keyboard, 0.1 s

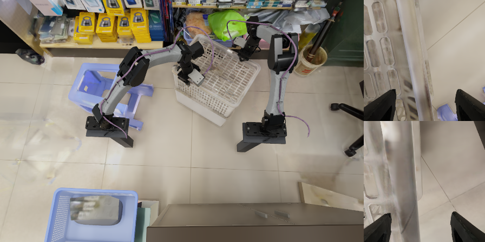R 352 1053 715, -4 100 6, 55 -3 83, 56. L 46 1031 545, 24 96 -17, -67 4 -74, 55. Camera 1507, -1 96 29, 100 1 0

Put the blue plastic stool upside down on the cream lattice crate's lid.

R> d7 r14 s3 i1 e1 j2 L> a8 r6 w2 q2
